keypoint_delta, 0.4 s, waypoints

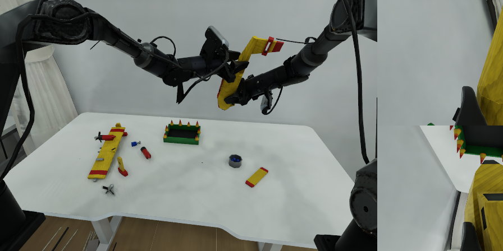R 148 279 651, -68 56 47, -38 28 -88, 44. L 153 140 597, 92 -3 40, 38 38 -84, 41. Camera 511, 0 52 85, 100 0 0

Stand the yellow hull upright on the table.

R500498500483512461516488538 L468500489502503498499500505
